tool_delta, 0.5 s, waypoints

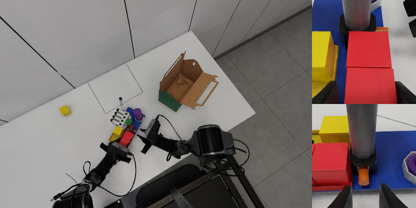R -80 970 164, -77 49 40, 47 0 89, 24. L -169 982 115, 37 60 71, 89 0 -47, 49. Camera 1038, 0 95 31, 100 0 0

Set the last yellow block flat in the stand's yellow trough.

R500500500500500500499 L507471442507499493499
